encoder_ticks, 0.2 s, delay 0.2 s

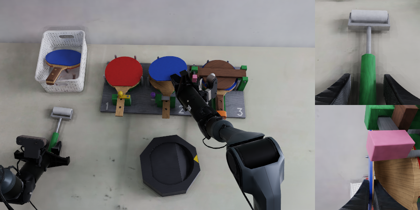R joints 18 131 -70 -16 -42 100, 541 -84 93, 84 47 -26, -23 -12 -97, 4. L joints 7 117 -14 11 -59 1, 325 302 15, 80 -7 -60, -9 -100 0, 41. Camera -2 -50 946, 46 2 -89, 4 -100 0
2258,3541,1252,1863,1575,3184,4,2123,3375,1890,2171,1378,2064,41

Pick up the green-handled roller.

2261,3544,1240,1856,1596,3191,49,2123,3375,1890,2171,1378,2064,0
